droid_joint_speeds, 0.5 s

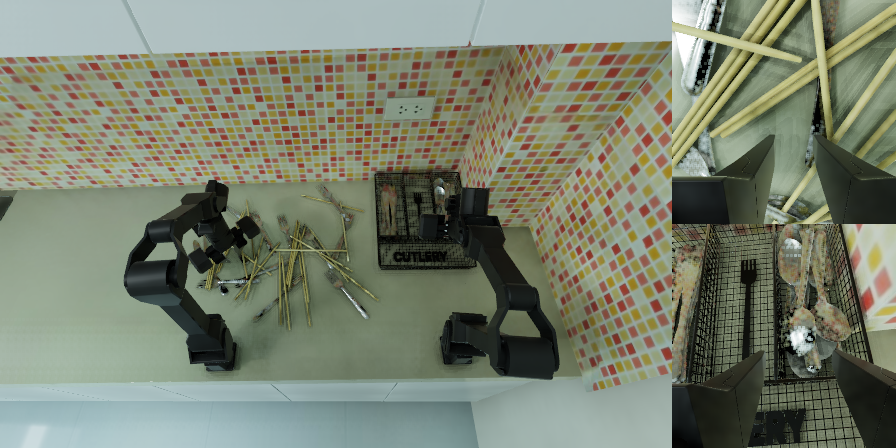R joints -6 66 34 -18 -1 1, 302 -307 92, 63 -4 -77, -10 -99 -3, 45. L joints 2 95 54 -50 0 -38, 265 286 24, -1 -1 -100, 65 -76 0, 25. Camera -192 -15 896, 54 1 -84, -2 -100 -3

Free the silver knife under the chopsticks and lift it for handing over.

[0.00, 0.00, 0.00, 0.00, 0.00, 0.00, 0.47, -0.10, 0.09, 0.06, 0.03, 0.00, -0.10, 0.69]
